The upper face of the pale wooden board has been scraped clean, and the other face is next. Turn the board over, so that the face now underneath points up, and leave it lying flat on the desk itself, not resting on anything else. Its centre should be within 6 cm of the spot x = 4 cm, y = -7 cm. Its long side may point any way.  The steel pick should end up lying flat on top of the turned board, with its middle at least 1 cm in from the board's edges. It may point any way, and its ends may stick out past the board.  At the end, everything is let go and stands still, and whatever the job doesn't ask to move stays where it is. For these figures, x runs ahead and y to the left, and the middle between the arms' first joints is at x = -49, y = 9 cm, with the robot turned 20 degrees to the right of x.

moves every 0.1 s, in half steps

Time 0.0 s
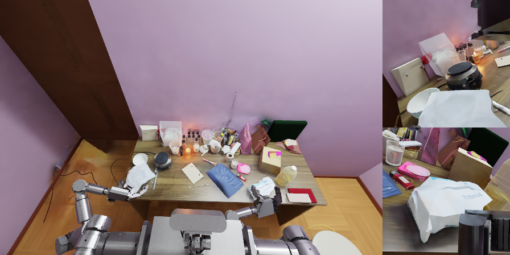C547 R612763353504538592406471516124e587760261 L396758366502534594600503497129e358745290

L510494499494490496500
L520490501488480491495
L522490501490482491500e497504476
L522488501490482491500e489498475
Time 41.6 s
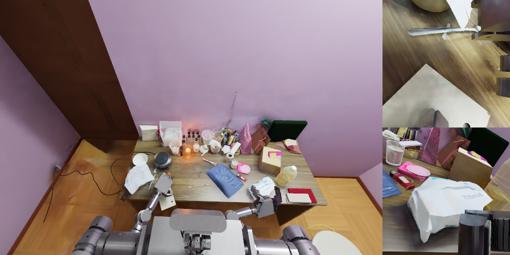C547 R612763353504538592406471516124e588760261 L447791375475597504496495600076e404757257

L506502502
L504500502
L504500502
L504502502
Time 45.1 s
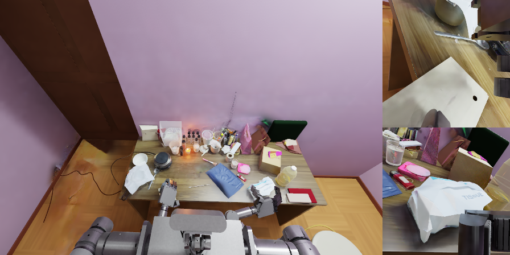C547 R612763353504538592406471516124e588760261 L455785359470593522482472594071e404753247

L507500474512492501500
L505500480508494502500
L505498480508494500493
L507500476510494499493
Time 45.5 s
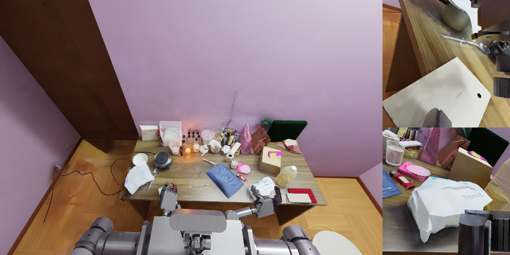C547 R612763353504538592406471516124e588760261 L456785354469591527478465591065e406752245

L509500472512494501500
L507498474512492501500
L507498474512492501500
L505498480508494502500e508500504
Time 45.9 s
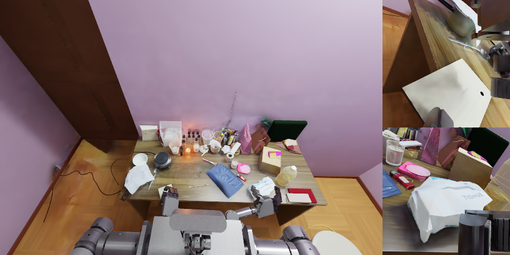C547 R612763353504538592406471516124e588760261 L458785348466588533474458587062e409751244

L505504480508496502500e508502508
L505510478510494499500
L507510476510494501500
L507510478510494501500
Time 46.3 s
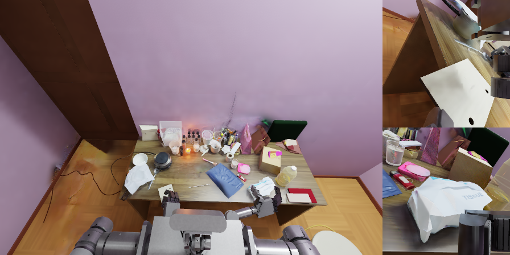C547 R612763353504538592406471516124e588760261 L459788343464586537472452583063e412751246

L503516488506496500500
L500522500
L498526504
L498528502
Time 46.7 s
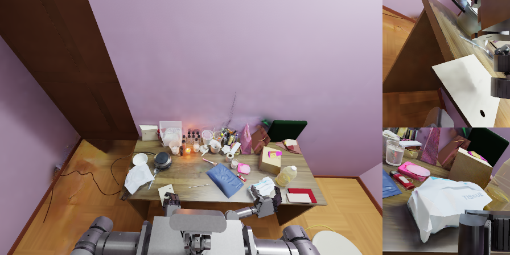C547 R612763353504538592406471516124e588760261 L460793342464585538471451582063e415752248

L498522502
L495516512
L491514520
L493508516
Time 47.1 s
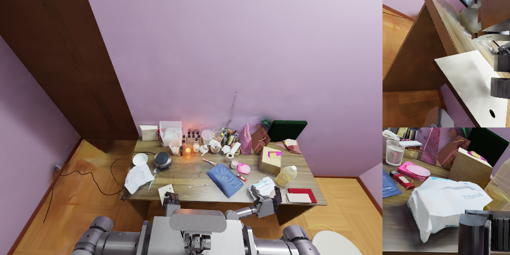C547 R612763353504538592406471516124e588760261 L459796345464585538471451582063e416753252

L493502518
L491500524
L491500522
L491500522
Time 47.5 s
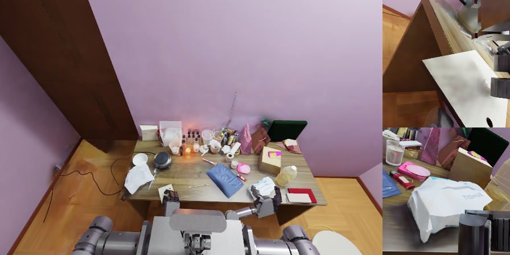C547 R612763353504538592406471516124e588760261 L458797349464585538471451582063e415754254

L491500526
L491498522
L497488510
L498478502
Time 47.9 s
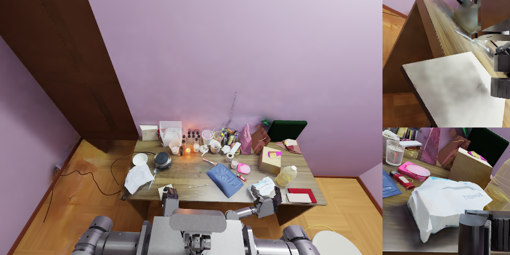C547 R612763353504538592406471516124e588760261 L456795353464585538470450582063e414754255

L498472500
L500474500
L500474500
L498474502500500500494
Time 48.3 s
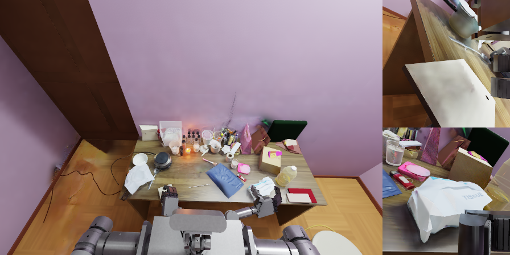C547 R612763353504538592406471516124e588760261 L456789353464585539470450581062e412753252

L498474504500500500494
L498476504
L500488500500500500460
L500496500500500500460
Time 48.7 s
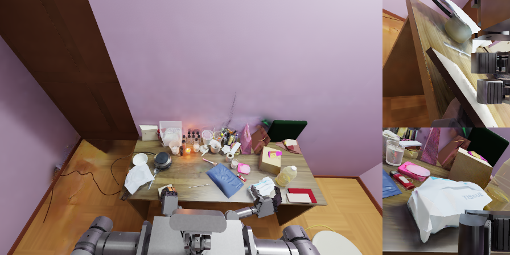C547 R612763353504538592406471516124e588760261 L455785354463585539470450581013e411753250

L500498500500500500496
L500500500500500500485
hold
hold
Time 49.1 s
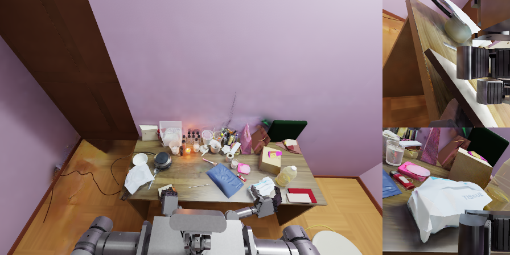C547 R612763353504538592406471516124e588760261 L455785354463585539470450581000e411753250

hold
L496490506
L495480512
L495476512
L498484506
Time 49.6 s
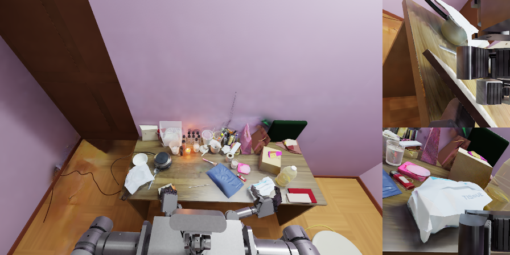C547 R612763353504538592406471516124e588760261 L455781356464585539470450581000e410753250

L498484508498500498500
L497478510494500498500
L495474512494500498500
L497476510494500496500
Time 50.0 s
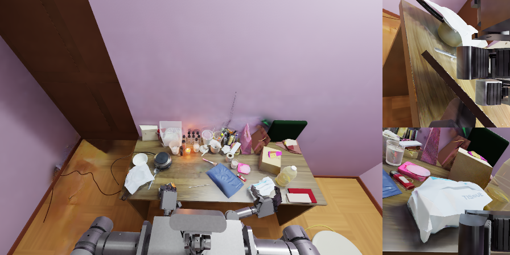C547 R612763353504538592406471516124e588760261 L454777358465587536470454583000e410752248

L496482508
L496482508494500498500
L497476510490500497500
L497474510488500495500
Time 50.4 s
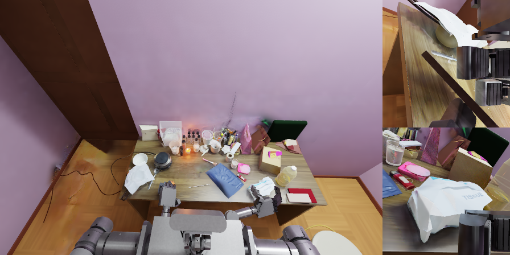C547 R612763353504538592406471516124e588760261 L454772359467589531469459586000e411751246

L497476510488500497500
L497476510490500497500
L497476510490500495500
L497476510490498495500
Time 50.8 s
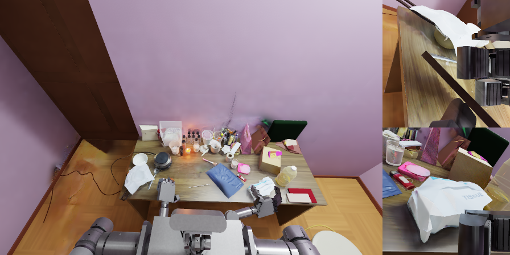C547 R612763353504538592406471516124e588760261 L453767362470592523468467589000e416749243

L497474510490498495500
L497474512488500497500
L497476512488500497500
L497476510490500495500e548478492
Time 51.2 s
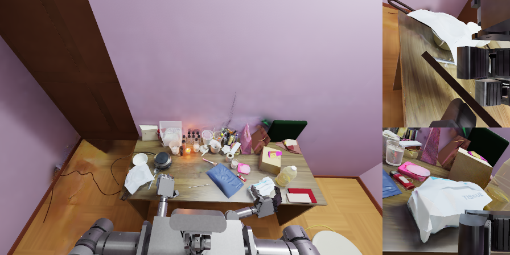C547 R612763353504538592406471516124e588760261 L452762364472595515467475591000e425745240

L495474510490500495500e552472493
L498486506494500496500
hold
hold
